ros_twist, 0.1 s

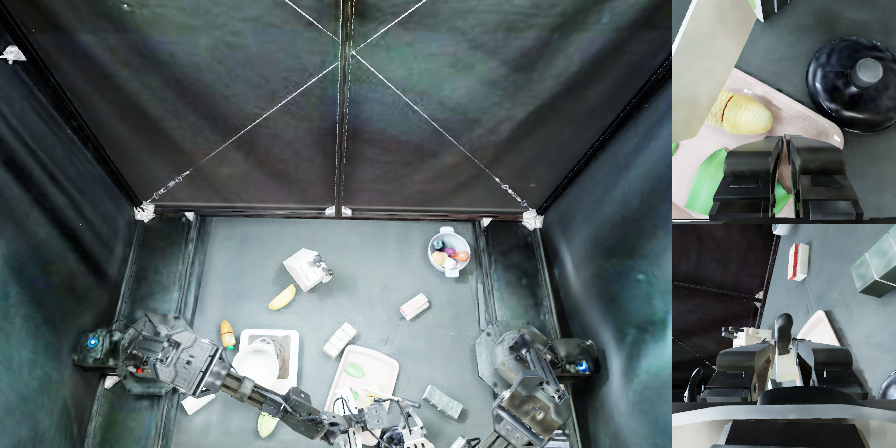R -124 -163 116, 94 13 -31, -27 -28 -92, 14. L -151 -78 26, 11 -55 -83, -98 -19 0, 0. Camera -228 13 1254, 45 -1 -89, 2 -100 1

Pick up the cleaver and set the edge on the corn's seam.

right_twist: {linear: {x: 0.024, y: -0.013, z: -0.006}, angular: {x: 0.00, y: 0.04, z: 0.26}}
right_gripper: {position: 0.000}
left_twist: {linear: {x: 0.000, y: -0.017, z: -0.001}, angular: {x: -0.05, y: 0.02, z: 0.19}}
left_gripper: {position: 0.000}
